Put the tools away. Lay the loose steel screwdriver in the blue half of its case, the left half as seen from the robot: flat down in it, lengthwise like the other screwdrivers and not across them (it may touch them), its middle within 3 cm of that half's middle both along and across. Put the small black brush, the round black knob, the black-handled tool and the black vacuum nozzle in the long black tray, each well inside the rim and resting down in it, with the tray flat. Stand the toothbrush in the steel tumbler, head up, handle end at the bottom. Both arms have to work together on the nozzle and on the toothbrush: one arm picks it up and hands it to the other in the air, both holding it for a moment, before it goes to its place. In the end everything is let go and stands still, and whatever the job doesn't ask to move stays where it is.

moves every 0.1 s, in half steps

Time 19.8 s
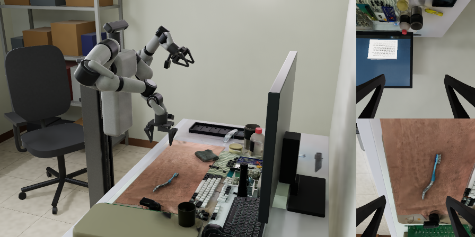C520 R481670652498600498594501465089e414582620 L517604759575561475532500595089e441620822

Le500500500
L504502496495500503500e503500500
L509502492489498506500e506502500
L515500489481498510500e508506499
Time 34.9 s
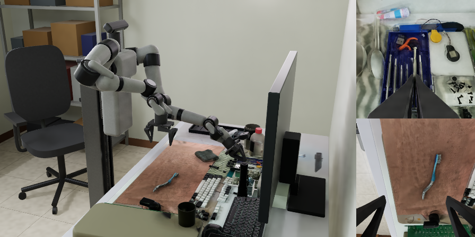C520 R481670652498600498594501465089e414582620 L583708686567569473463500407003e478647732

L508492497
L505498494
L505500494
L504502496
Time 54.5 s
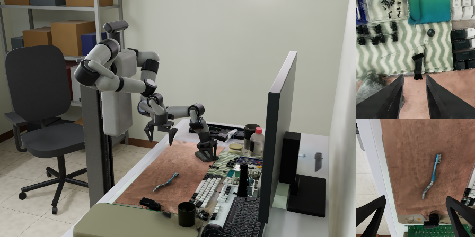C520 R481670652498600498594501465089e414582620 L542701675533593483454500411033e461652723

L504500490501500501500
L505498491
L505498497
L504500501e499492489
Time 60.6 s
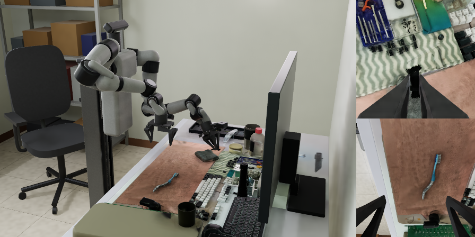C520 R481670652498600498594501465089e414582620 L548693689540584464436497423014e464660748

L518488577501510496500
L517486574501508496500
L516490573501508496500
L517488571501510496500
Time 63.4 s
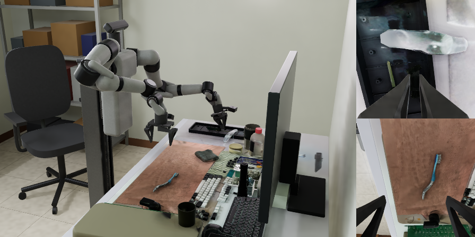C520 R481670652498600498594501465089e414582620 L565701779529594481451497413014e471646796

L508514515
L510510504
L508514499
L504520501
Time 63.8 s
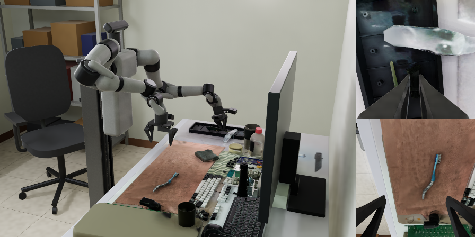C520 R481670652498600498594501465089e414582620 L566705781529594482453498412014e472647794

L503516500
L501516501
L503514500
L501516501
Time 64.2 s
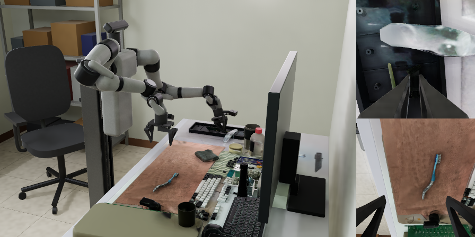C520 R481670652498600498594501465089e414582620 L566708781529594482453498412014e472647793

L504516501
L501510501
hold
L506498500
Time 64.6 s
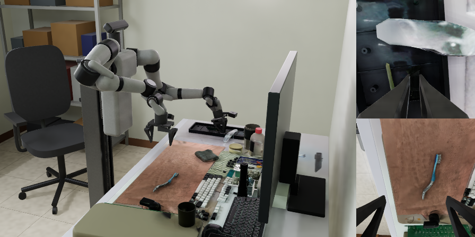C520 R481670652498600498594501465089e414582620 L566710781529594482453498412014e471648793

L506498500
L504498498
hold
hold
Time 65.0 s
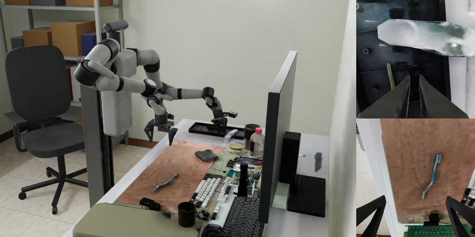C520 R481670652498600498594501465089e414582620 L566710782529594483453499412014e472648793

hold
R498504493501504496464 L501500499500500500516
R495506485502510494464 L500500500500500500516
R490508475505516491479 L500486500499500501511
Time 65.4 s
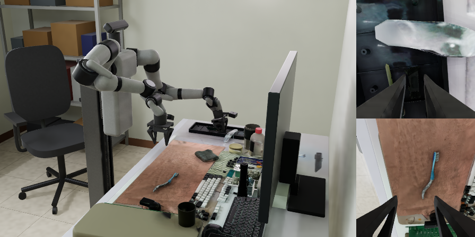C520 R481671650501600499593499462054e413582620 L566710781529594483453499412027e472648792

R488512474506518487500 L499474504
R484516467506522484500e466472508 L498452493
R482518466508524485500e469468510 L500436479497504500500
R486512456505524486500 L499444459497508500500
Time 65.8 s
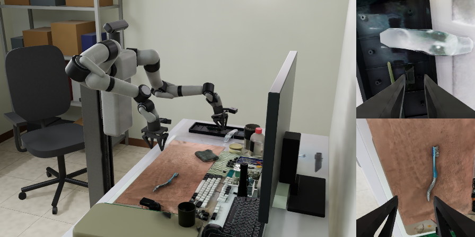C520 R478675645512599505585492447052e405578621 L566702779529594484452499412028e472646794

R497504452503524481500 L497458446497510500500
R489510455506524484500 L490476433496512502500
R482518457506526487500 L490482433496512502500
R483518456505526486500 L493486430497514500500
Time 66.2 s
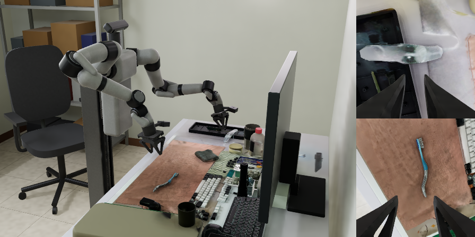C520 R477676638524597506575486435052e400574622 L564698768527594481446498416028e474645794

R485516457506524484500 L496488429499514499500
R482516457505524486500 L496490432499512499500
R480518459505526486500 L497492434499510499500
R479520463508526485500 L497490434499512499500
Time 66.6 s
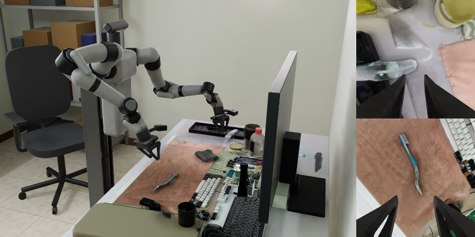C520 R476678630537593505560480423052e397572623 L563697753525594477437498422028e476645791

R479520460506524487500 L496490432499512499500
R479518457506524487500 L497490436500512497500
R481518462508524485500 L497492434500512497500
R479518460506526487500 L497494434499512499500
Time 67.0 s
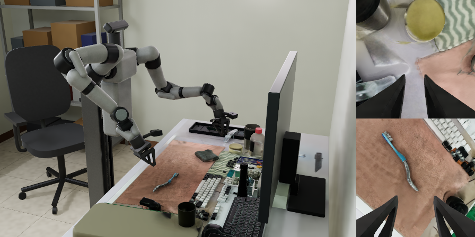C520 R473681623548588503544479413052e395572624 L562696739524594474430498429028e479645786

R478518462506526487500 L497494434499510499500e524488479
R481518462508524485500 L499498438500510500500e524486479
R479518460506524487500 L499498435499512499500
R479518460505524486500 L499496432499512499500
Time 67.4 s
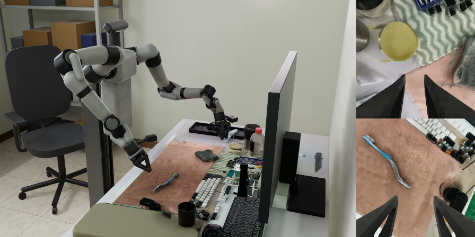C520 R471684614559581497524480405052e395573623 L560695723522593471423498436028e484643780

R479518463506524484500 L494500431497514500500
R478520462506526487500 L499502432499512499500
R479520463506524487500 L500502436499512499500
R482520466508524485500 L497502431499512499500
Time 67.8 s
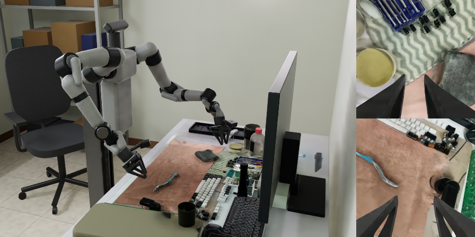C520 R468686605567574490505482402052e396576622 L559697709519593468417498444028e487642773

R481522467509524487500 L499504435499512499500
R482522469508524485500 L499504432499512499500
R484520467508524485500 L497506434499512499500
R481520467508524485500 L497504431499512499500
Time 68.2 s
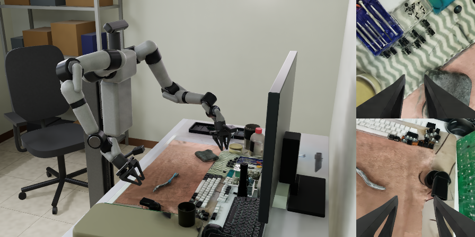C520 R465689598572566481486488402052e397581621 L557698695517592466413498452028e490640765

R482518466508522485500 L496504432499512499500e519478458
R484520467508522485500 L497504431499514499500e519476458
R485520468508522485500 L499504432499512499500
R489518467507522483500 L497504431499512499500
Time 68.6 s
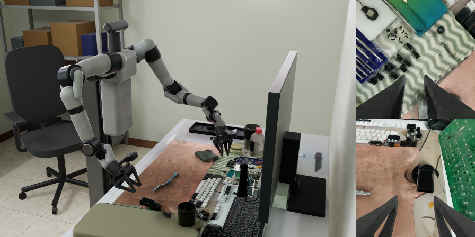C520 R461692590575559472468496405052e398586620 L557700682516592465409500459028e492637756

R489516467507522483500 L490506427499514501500
R493512483505512491500 L490504433497514503500
R499508499 L494500444496510502500
L493502457499508501500
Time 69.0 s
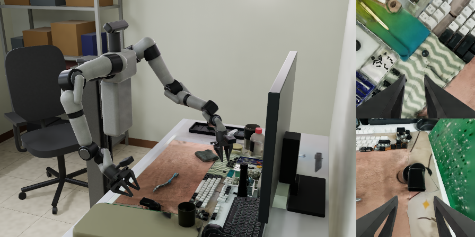C520 R460694587576556468461500408052e399590619 L556701670513592462406500467028e494633746

L494504476
L494502479499504501500
L497502479499506501500
L496504480
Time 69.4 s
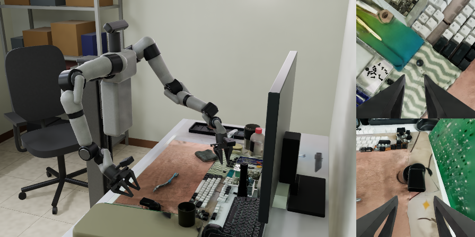C520 R460694587576556468461500408052e399590619 L555702665512592462405500470028e494632742

L496500483
L498500485499502501500
L498500487
L499502492500502503500
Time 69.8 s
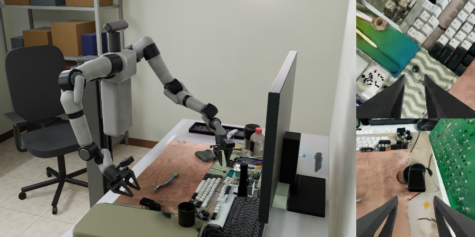C520 R460694587577556468461500408052e399590619 L554702662512592462404501472028e493630739

L499502492
L499500492497502503500
L498498493
hold
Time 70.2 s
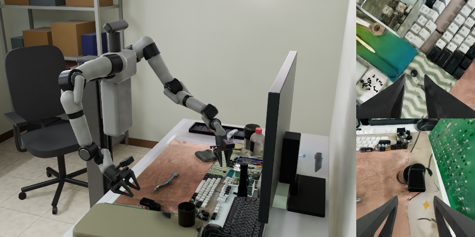C520 R460694587577556468461500408052e399590619 L554702660511591461404501473028e493630737

hold
hold
hold
hold
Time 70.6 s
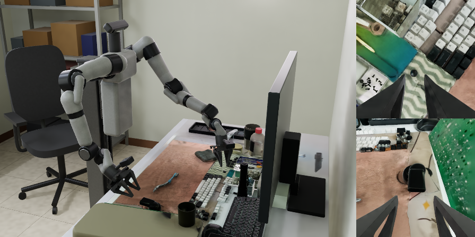C520 R460694587577556468461500408053e399590619 L554702660511591461404500473028e494629737

hold
hold
hold
R505504497500502500500 L503518497
R512508495 L505534494500502500500
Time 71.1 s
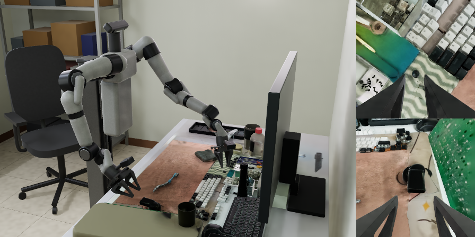C520 R461694587577555468461501408053e399591619 L555705660511592461404500473028e493629736

R521518492500504500500 L501532493
R522526490499506501500 L497520492
R522528490 L499506492
R519524493 L500504494
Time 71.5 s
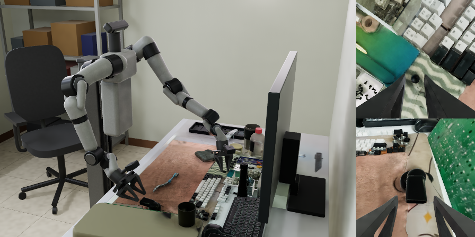C520 R466698585577554466459500409053e401595619 L555709660510592461404499474028e493628733

R514518493
R512516495 L501502499
R510516498
R508512499 L501502499
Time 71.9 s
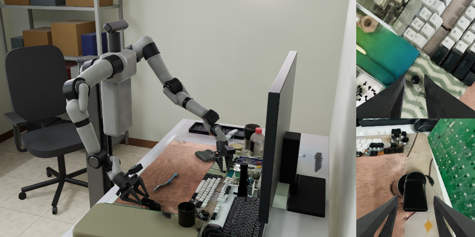C520 R469700583576554465458500409053e402599619 L555709660510591461404499474028e493628732

R506510500
R505510497 L499502499
R505510497 L500504500
R503508500
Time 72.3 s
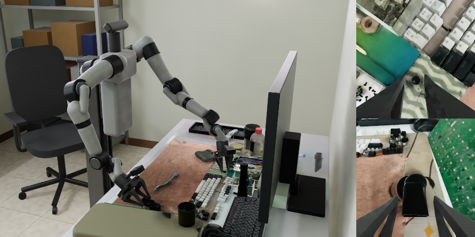C520 R471701582576554465458500409053e403600619 L555709660510591461403499474028e493627732

R499506501 L500504500
R499506501 L500508500
R497504500 L500508500
L497506500
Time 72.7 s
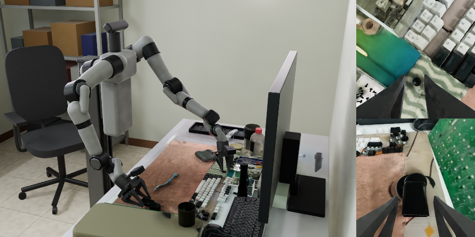C520 R471702582576555465458500409053e403601619 L556709659510591461403499474028e493627731

L497508503
L497506503
L497508503
L496506502
L496506502
L497506500
R501500501500500500460 L497504500500500500481
R501500501500500500460 L496506502501500501481
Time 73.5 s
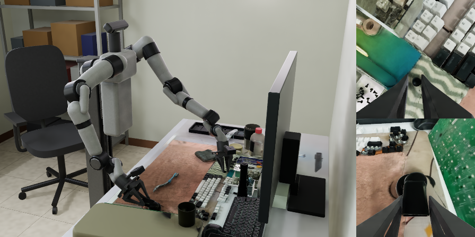C520 R471702582576555465458500409037e403601619 L556709659511591461403500474015e493627731

R500500500500500500462 L496506502501500501490
R499500499500500500466 L495506503
R500500500500500500466 L495506503
R501500501500500500466 L496504502
L496504499
L496504499
L495506503
L495506503
L496504502
L496504499
L496504499
L496506502
R500486500 L499490501
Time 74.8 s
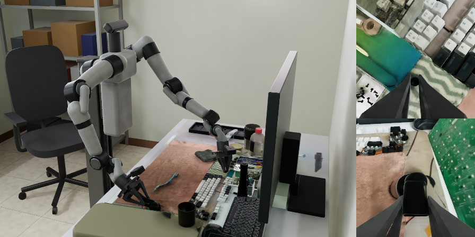C520 R470702582576555465458500409035e403600619 L556709659511591461403500474012e493627731

R500472500 L501472501
R503448503 L503446508
R506428500499498499490 L508428512
R513426512497492497490 L511432536500504497500
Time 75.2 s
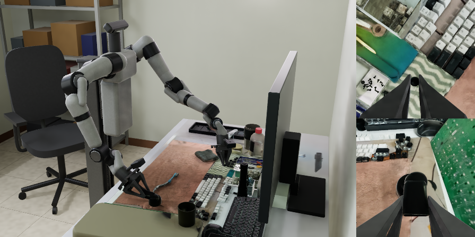C520 R471693585576556467460500408035e401592619 L555700660509591460403498474012e495628738

R516434525497488497490 L506448556501506499500
R521448545499482499490 L505470573504506498500
R526454549499480499490 L503482578503506500500
R529462552499478499490 L499488577503506500500
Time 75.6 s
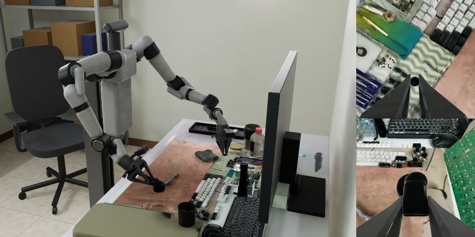C520 R475684594580556476472500404035e399584620 L555693673508591460402499479012e497629754

R529468555499478499490 L498494578503506500500
R529474561500476500490 L495498575501508501500
R531476562501474499490 L495498575500508500500
R531474562500474497490 L495496573501508499500
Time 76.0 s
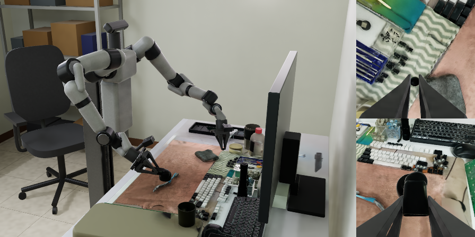C520 R481680604582556489487500401035e398581621 L555693687507591460402499482012e497629767

R529476563500476497490 L495496573500508500500
R529478563501476499490 L495496573500508500500
R531478562500476500490 L495498573501508501500
R532476563500474500490 L497494572500508500500
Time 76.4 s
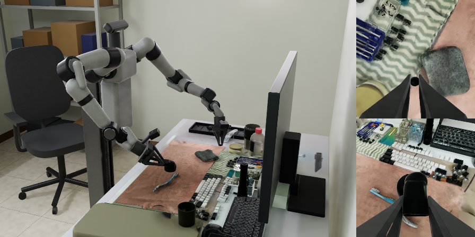C520 R486676618582557504505499400035e398579621 L553694703503592460401499488012e494626782

R534476567501474499490 L500490572500508497500
R534476567501474496490 L499492574501508499500
R535478569501474496490 L497496572501508501500
R537478567500474497490 L499494571500506500500
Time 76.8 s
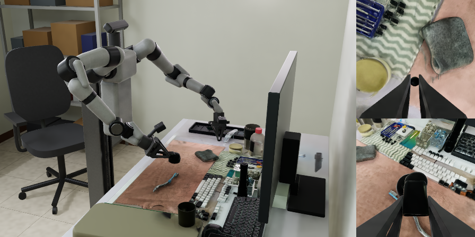C520 R491673631580557518523500403035e399579621 L553694718502592460400499493012e491622793

R540476567501474496490 L497492572500506500500
R538478568501474496490 L493494571500508500500
R535482569501474499490 L496496571500508500500
R537484570501472499490 L496496571500508500500
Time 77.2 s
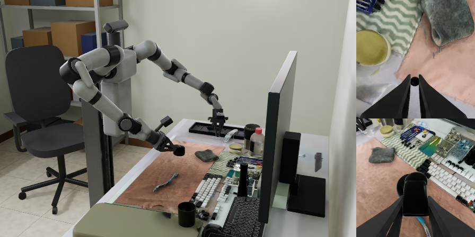C520 R497671644575557532539500408035e401581620 L552694732500592460400499498012e487617803

R540482570501472496490 L496496571501508499500
R537486573501474496490 L496496571501508499500
R536490574501472496490 L494496570500508500500
R536490574503472497490 L494496570501508501500
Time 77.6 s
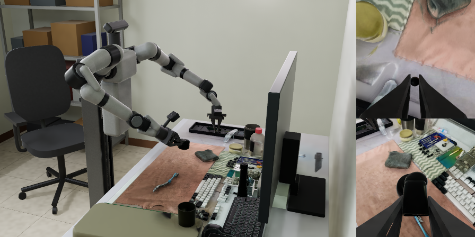C520 R503670658569556546556500417035e406586619 L551694746498591459400500504012e483611810

R535492569503474497490 L496498571501508501500
R535494566500474497490 L498500575501506501500
R534498564500474497490 L498500578503506500500
R535496566500474497490 L496500577503508500500
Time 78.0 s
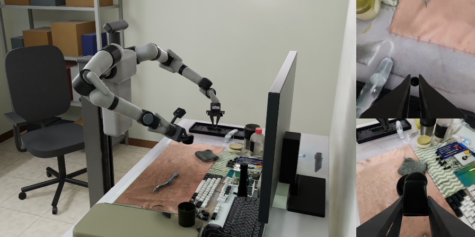C520 R508670669560556557568501427035e412591618 L550694758496591460400500508012e480606813

R535496566500474497490 L499498577500506500500
R535496566500474497490 L499500577500506500500
R537494567503474497490 L498504575501506501500
R534496567503474497490 L496512571501506501500
